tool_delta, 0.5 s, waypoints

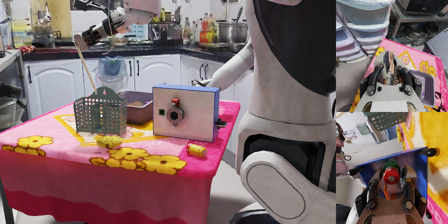R 4 305 1124, -69 9 -72, 23 97 -10, 49. L -297 60 1046, -90 40 15, 4 -26 96, 9. Camera 395, 0 28 96, 100 0 0

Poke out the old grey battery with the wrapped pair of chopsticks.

R500500500500500500458 L501517525496508509491
